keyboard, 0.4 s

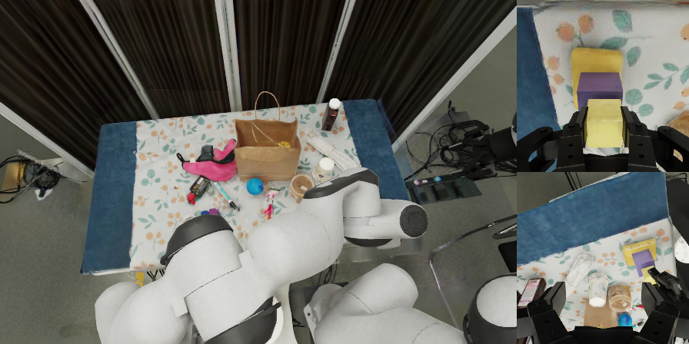R 522 731 338, -41 91 10, -23 0 -97, 70. L 314 928 249, -2 95 32, -99 2 -12, 29. Camera 1045, -2 92 39, 100 2 0

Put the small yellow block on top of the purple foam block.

L> f1 z21
